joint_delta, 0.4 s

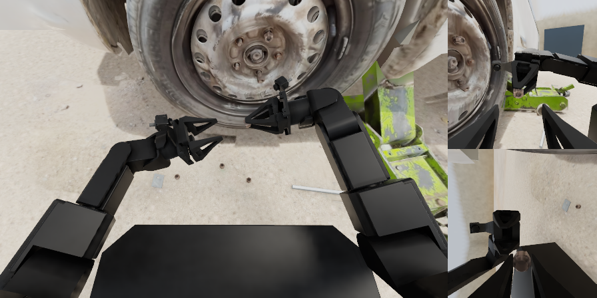R joints -20 14 17 -89 -89 -11 80, 526 -42 367, -2 95 -32, 13 -31 -94, 20. L joints 13 -19 -17 79 14 -62 22, 497 46 371, 25 -94 25, -97 -26 -1, 50. Torso joints 328. Base. Camera 220 25 761, 50 0 -87, 0 -100 0

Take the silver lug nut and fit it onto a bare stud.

R508494516451450430447488 L504514496499499507489501 B500500500
